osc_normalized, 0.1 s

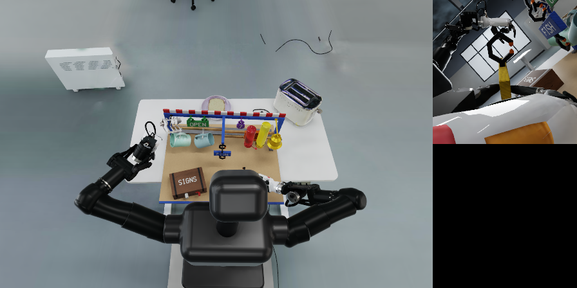R 289 -107 174, 11 97 23, 75 7 -65, 12, tips -43 125 186, -51 167 198, -51 123 149, -71 125 142, -93 128 136. L 366 346 280, -24 3 -97, 97 7 -24, 58, tips -1 125 173, 2 204 183, 17 140 131, 32 150 122, 53 158 115. Camera -172 33 1299, 51 1 -86, 3 -100 0

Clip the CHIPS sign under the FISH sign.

[0.010, -0.012, -0.001, -0.030, -0.090, 0.026, 1.00, 0.000, 0.000, 0.000, 0.000, 0.000, 0.000, 0.000, 0.000, 0.000, 0.000, 0.000, 0.000, 0.000, 0.000, 0.000, 0.018, 0.083, -0.056, 0.019, -0.015, 0.067, -0.35, 0.000, 0.000, 0.000, 0.000, 0.000, 0.000, 0.000, 0.000, 0.000, 0.000, 0.000, 0.000, 0.000, 0.000, 0.000]
